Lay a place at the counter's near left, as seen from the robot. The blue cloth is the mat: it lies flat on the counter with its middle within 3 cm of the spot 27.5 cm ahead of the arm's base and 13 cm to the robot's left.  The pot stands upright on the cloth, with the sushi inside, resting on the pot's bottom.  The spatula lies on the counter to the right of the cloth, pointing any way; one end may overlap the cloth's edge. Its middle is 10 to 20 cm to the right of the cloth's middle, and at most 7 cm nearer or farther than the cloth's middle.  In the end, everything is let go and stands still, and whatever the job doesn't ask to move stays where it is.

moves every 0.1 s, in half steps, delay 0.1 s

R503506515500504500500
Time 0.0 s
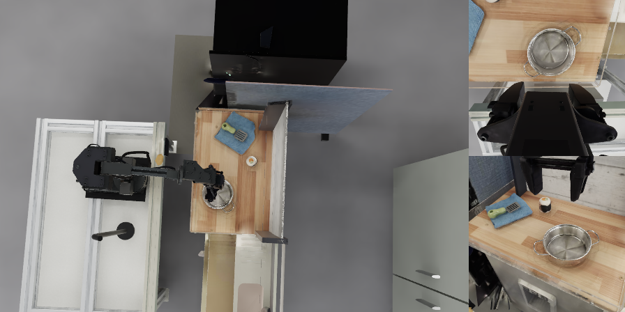C584 R487831265493600495501505600056

R507514527500508500500
R513522550500512497500
R515530563500514497500
R514530561502510499500
R512532562503510500500
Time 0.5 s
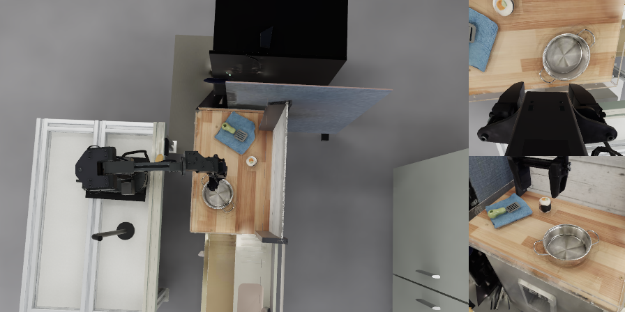C584 R489833275495600495512505599056

R513534567503514500500
R514534568503514500500
R515534570502514499494
R515534573503514498494
R515532570503514498500
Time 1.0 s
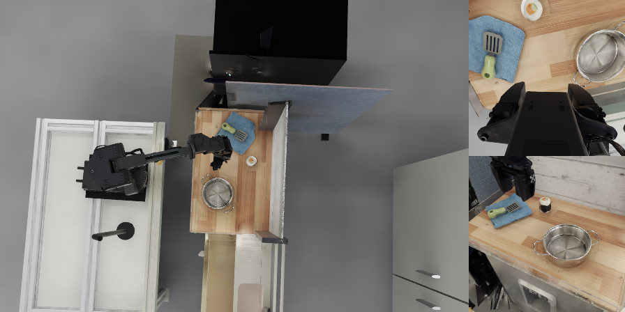C584 R493840290496600497526504596053

R515532570503514500500
R515532573503514500500
R515534570503514500500
R511532564503512500495
R510528552503512500495
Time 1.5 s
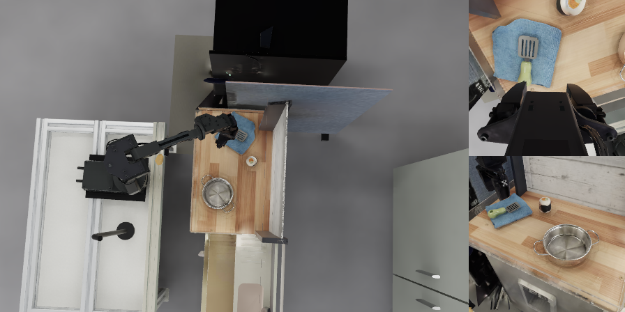C584 R497846307497600499539502592050

R508524543502510499500
R507520534502508499500
R505518528502506499500
R505514518
R506510515503504500500
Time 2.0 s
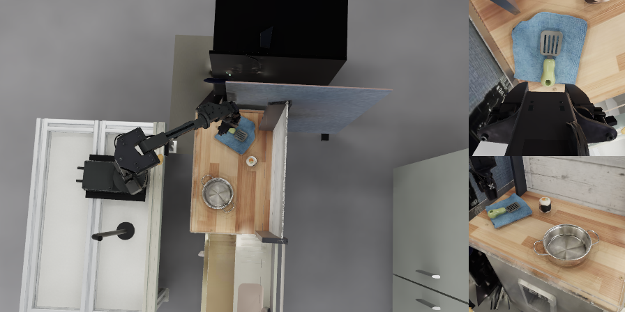C584 R498850316498600501546500589046

R505510514
R505510514502506499500
R503512515500506500500
R503512515500506500500
R503512510
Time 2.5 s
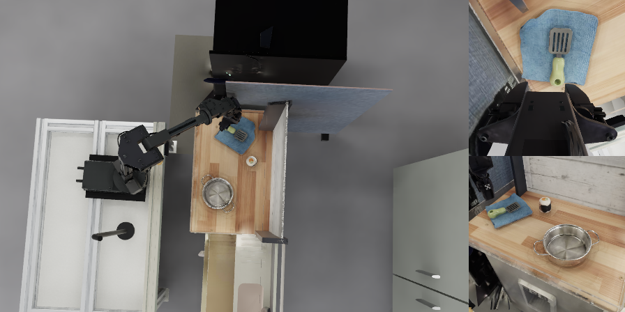C584 R499851320498600501549500587046

R502508506
R503506500
R502504499
R502506499
R502504499
R502504499
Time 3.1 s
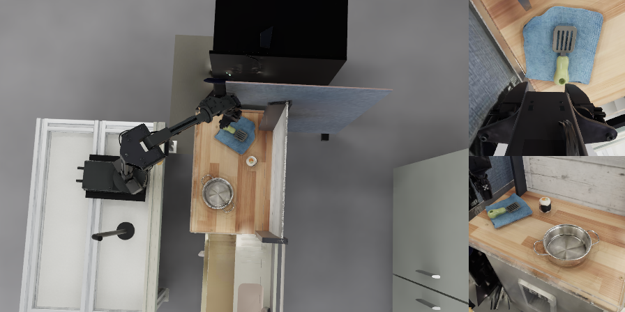C584 R500852321498600501549500587046

hold
hold
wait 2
R499502488
R497504475
R495522465
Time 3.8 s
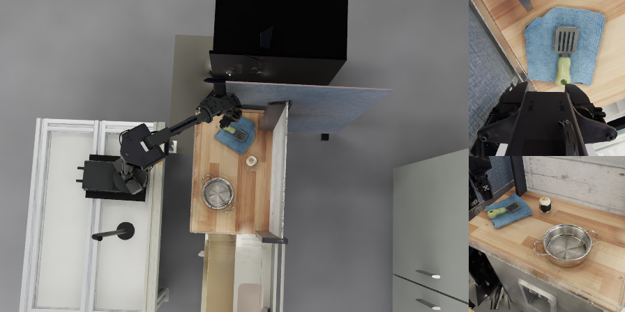C584 R499853320498600501550500587046

R496540456
R497548468
R498550480
R497544490
R495538493
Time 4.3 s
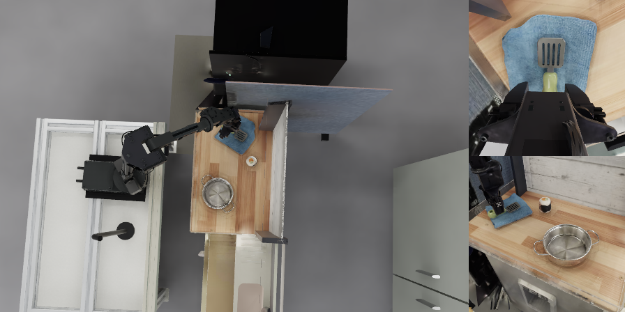C584 R500862315501600503551497586046

R497522495501498504460
R498510497500498503460
R498502497501500502468
R497502500501498502478
R496504498500498503478
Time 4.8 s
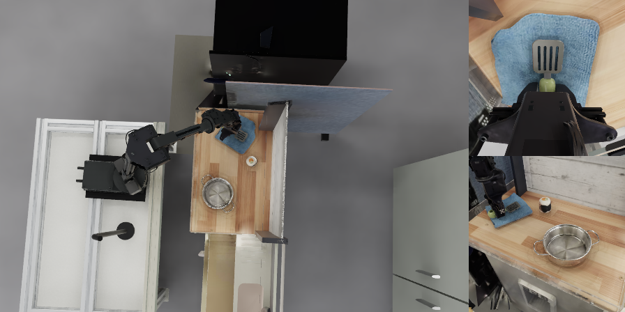C584 R500865314500600503550498586023

R496502498498498501478
R497490500
R499476498
R500454500
R501436502
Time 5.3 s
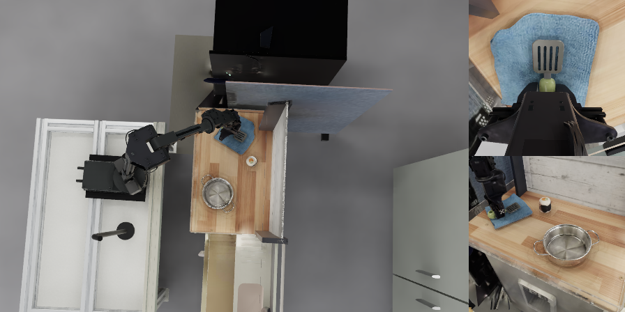C584 R498865314496600501550501586023

R505436504
R507446503504498495490
R504470502
R504484502
R502490503
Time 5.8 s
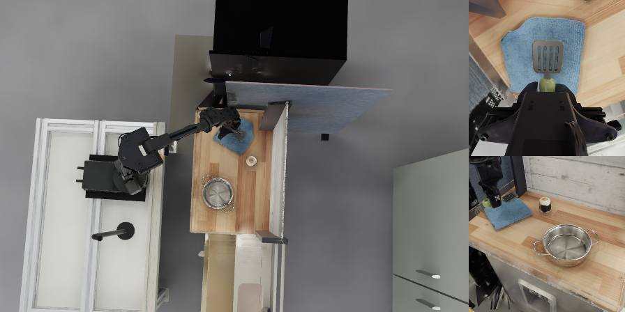C584 R498856313496600501550501587023

R504490502
R504490502
R501494502
hold
hold
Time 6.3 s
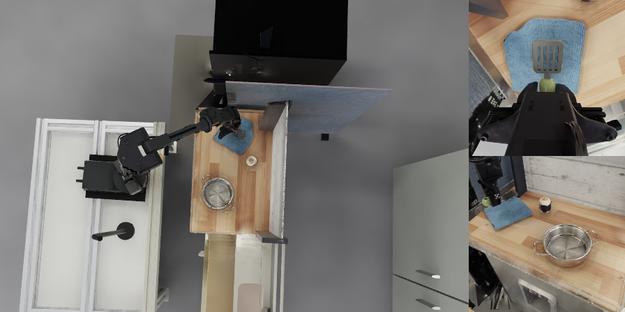C584 R498855314497600502550500587023

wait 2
R503498483500512500490
R507498465500522500490
R510498444500532500490
R510498431500540500490
R510500427498544501490
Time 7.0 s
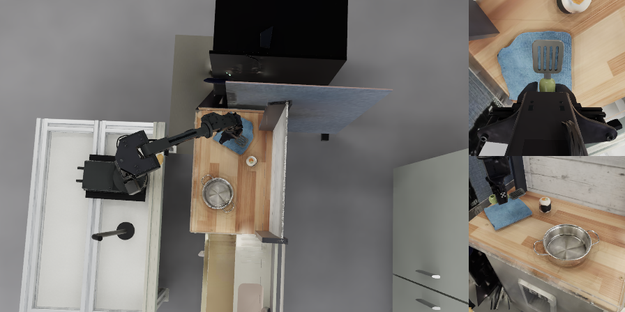C584 R500853308498600502560499580023

R511500426498544501490
R511500426500544500490
R510500424500544500490
R508502425500544500490
R510506427498544501490
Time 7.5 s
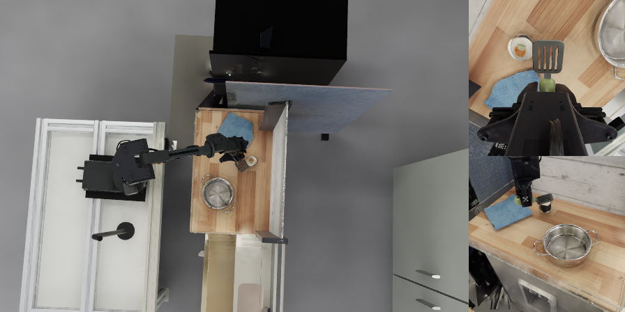C584 R504852292500600503584499555023

R508524431500540503490
R506538439501534502490
R502534457500526500490
R498538472500516503490
R497540485500510503490
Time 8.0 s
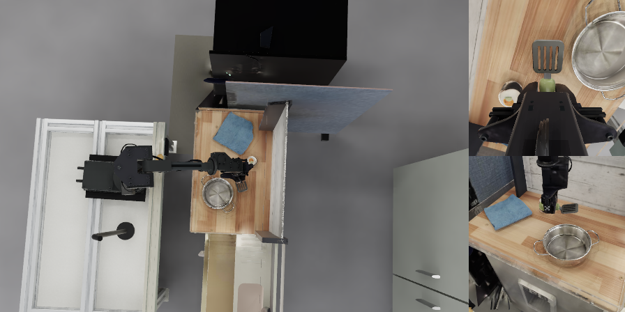C584 R507855280503600503595496531023

R497540490498508504490
R496536491498506504490
R495526493
R494522495
R495522496
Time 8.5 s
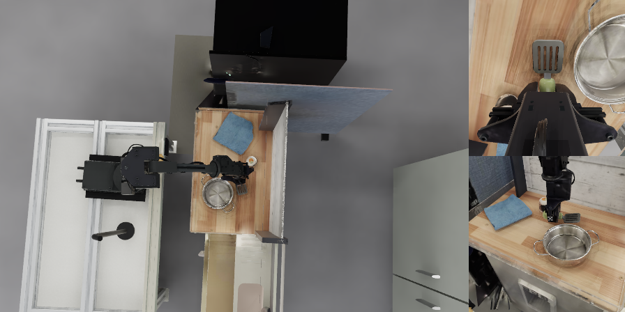C584 R507861279502600503596497528023

R495524496
R495526496
R495524496
R495520496
R495514496500504503515
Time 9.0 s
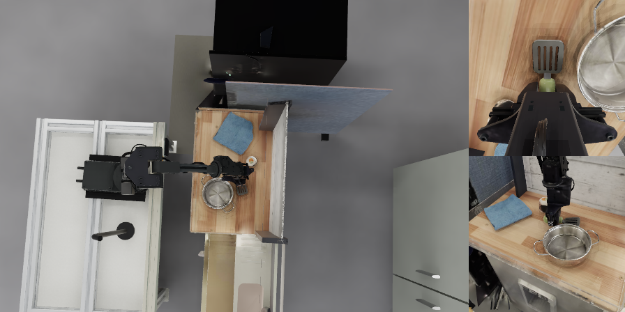C584 R507865279502600503596497528023

R495510496500504503515
R496508498500502503513
R496508498
R495508496
R496506498
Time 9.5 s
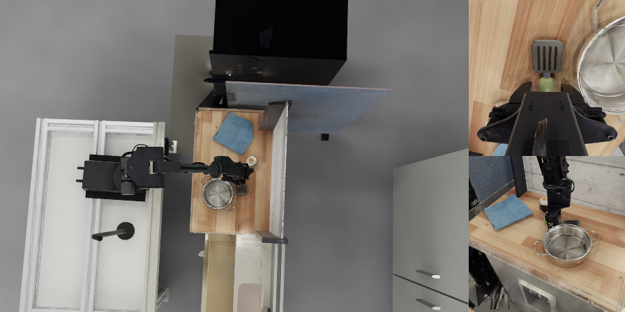C584 R507865278502600503596498528037

R497504500
hold
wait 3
R500482500
R501462502
R504436527500496500505
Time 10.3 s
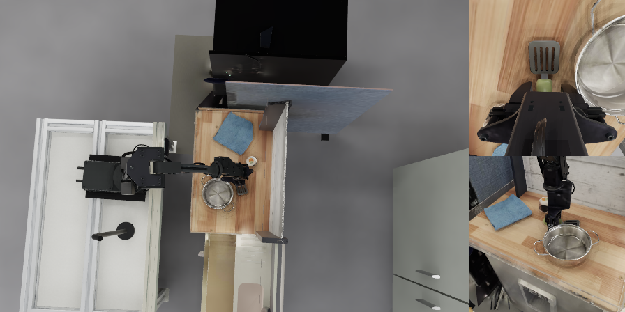C584 R505866278498600503596502527037

R506418554500490497505
R509436575500484493510
R503468584501482494507
R498486584500482497500
R499492557499486498500
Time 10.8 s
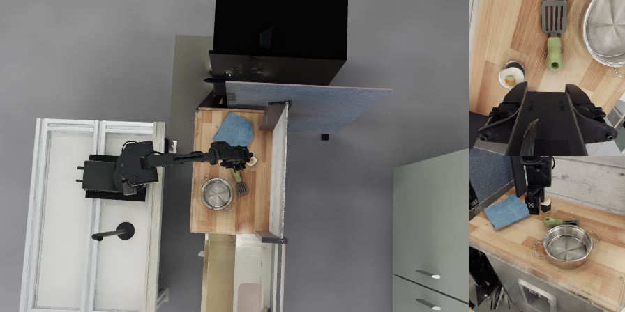C584 R506855291499600503595500532048

R499494554499486498507
R498498553500488500507
R500498552500488500500
R498502546500490500500
R498500536500492500500
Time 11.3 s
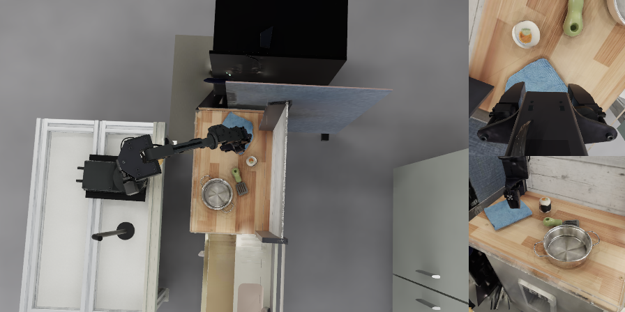C584 R505854303500600504592498540054

R498498526500494500500
R501502519
R499506516500496500500
R502508516
R502508516499496498500
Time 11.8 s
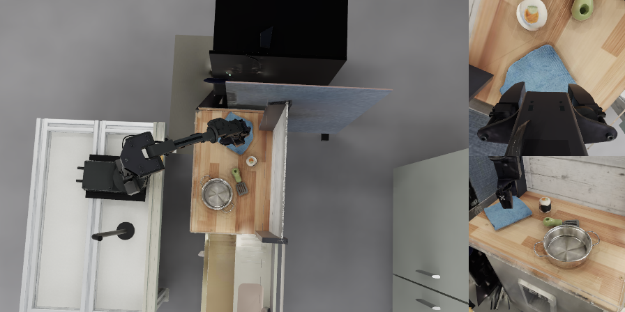C584 R504855307499600504590499543054

R502508516
R502506513
R503502508
R503500505
R502498503
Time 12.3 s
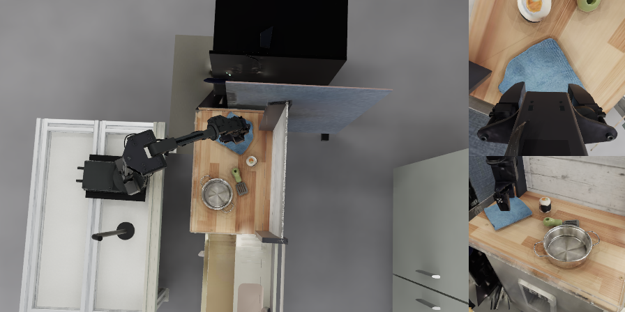C584 R504857309499600504590499544054

R502496503
R502496503
R502498503
R504496502
R503496500
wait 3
R498514501500498500500
R500526500
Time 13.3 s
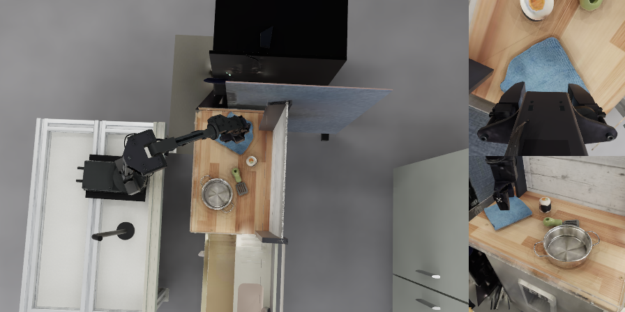C584 R505857310500600504590498544054

R497540500
R494548499498498504500
R492546496
R493542497
R482526488
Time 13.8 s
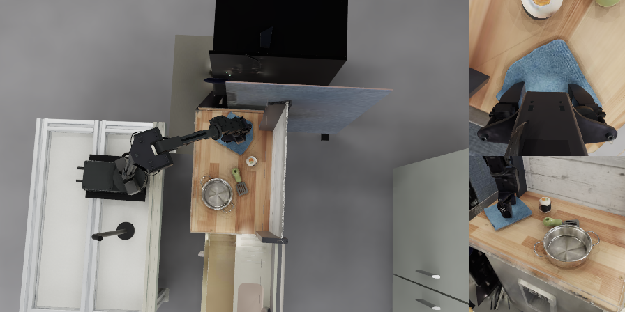C584 R506864310501600504590497544054

R472514481
R458512468
R443514457497498507500
R445514460497498507500
R452514463496500508500
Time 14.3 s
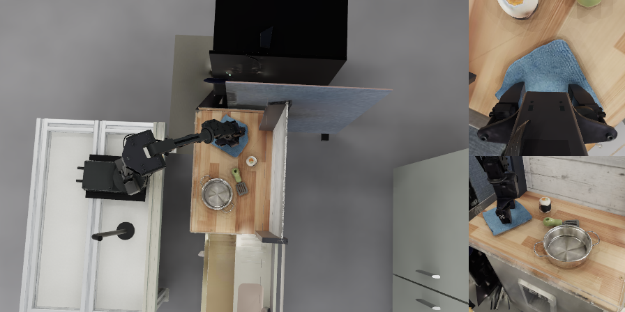C584 R501865308505600506589492545054

R467504474496500508500
R477492482496500508500
R482474485496498508500
R491456491
R498458494
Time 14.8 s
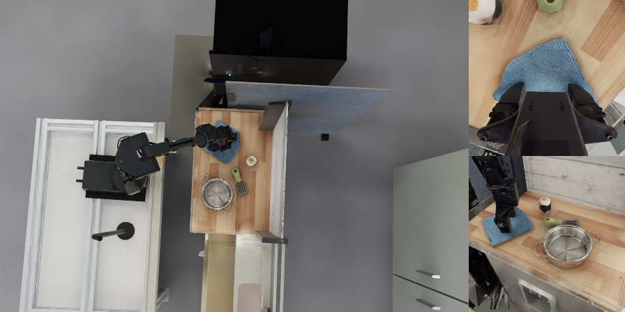C584 R494863303497600502589501545054

R502462496
R503478498
R503490498
R500496497
R499496496
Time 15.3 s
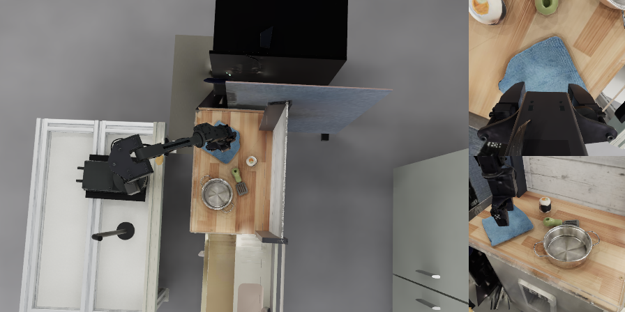C584 R494859303498600503589500545054

R499496496
hold
hold
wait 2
R501484494
R499470488
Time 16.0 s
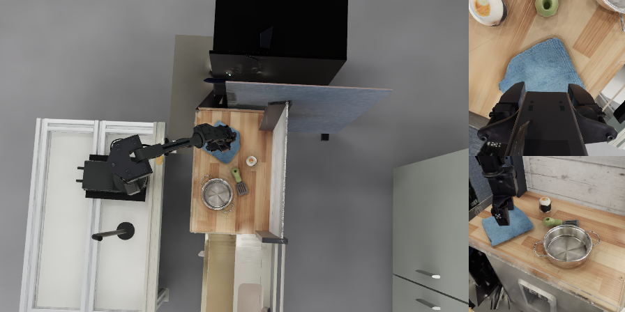C584 R494857302497600502589501546054

R495470462502494499500
R489478439502490499500
R487484433502496499500
R482494429501496502492
R480498426500494500492
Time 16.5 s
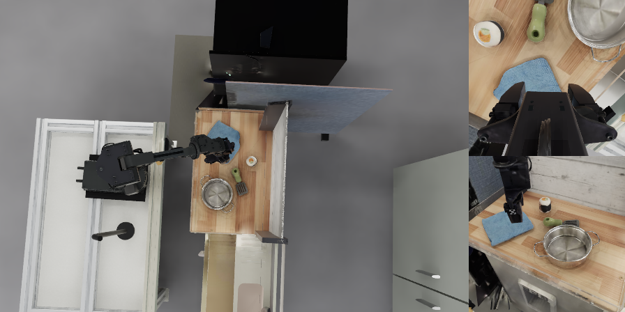C584 R493852292499600503584499554053

R477500423503496500495
R487500453
R488500452502502499494
R483504441500494500494
R479504429502494499500
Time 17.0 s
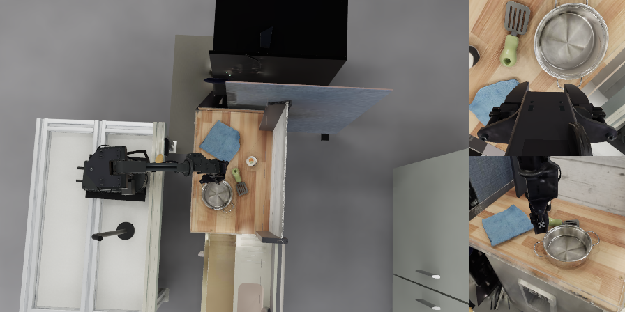C584 R489851276498600502579500561043

R487502453
R488504459503504500495
R487506460503498500495
R487508460503500500500
R489508466502500499500
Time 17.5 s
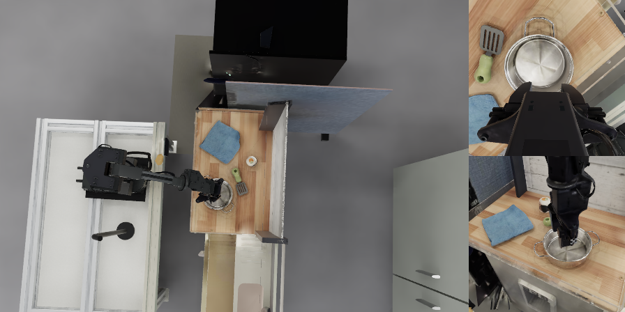C584 R485852262497600501575501566037

R492506474
R493506483
R495510489503502500500
R495514493
R495516496
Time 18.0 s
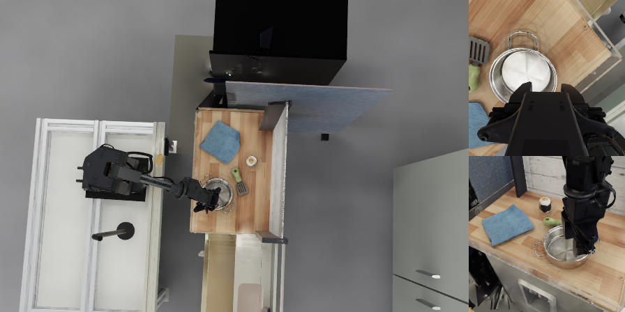C584 R484852258498600501574501567037

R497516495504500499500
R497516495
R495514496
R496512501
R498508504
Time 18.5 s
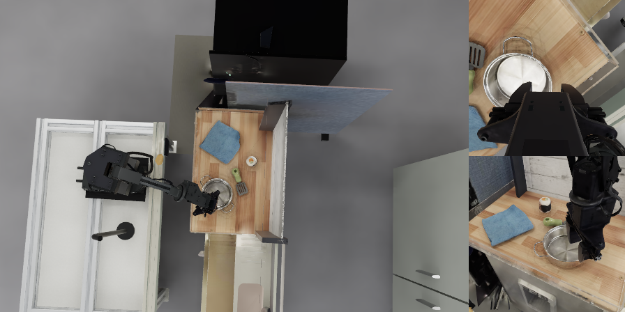C584 R484854255500600501573499568037

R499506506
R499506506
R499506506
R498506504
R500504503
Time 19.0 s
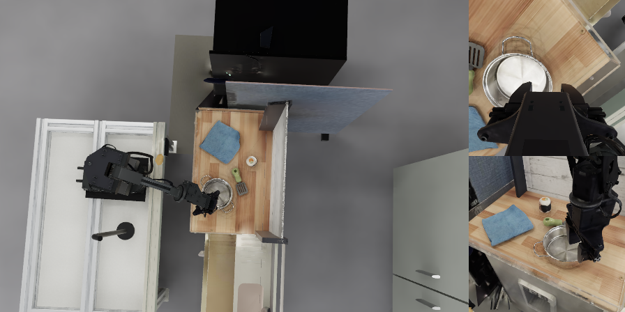C584 R484854256500600502574499567037

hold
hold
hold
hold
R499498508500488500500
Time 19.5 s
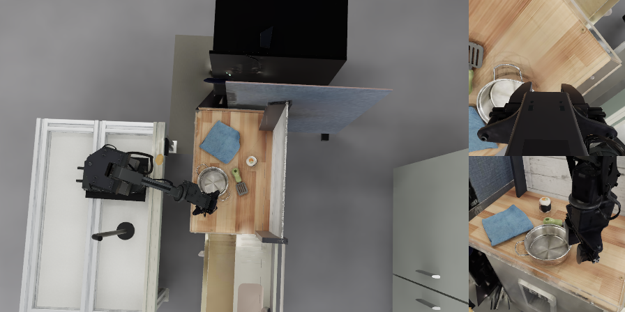C584 R483855256500600502574499567037

R496498515500478500500
R495502523500468500500
R494506529500462500500
R495524528500464500500
R496542525500468500500
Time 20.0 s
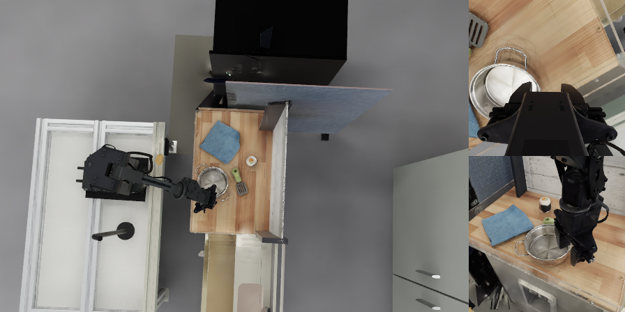C584 R482857259498600502555499584037

R495546518500480500500
R495544511500492503500
R496526505500498503463
R498510504500498503463
R498502501500500500478
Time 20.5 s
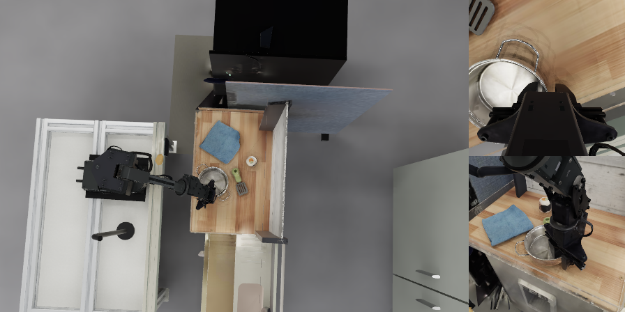C584 R482864261499600502548499588015

R500500500500500500495
R498502501500498500495
R498502501500500500495
R498490501
R498478501
R500454500
R502436499
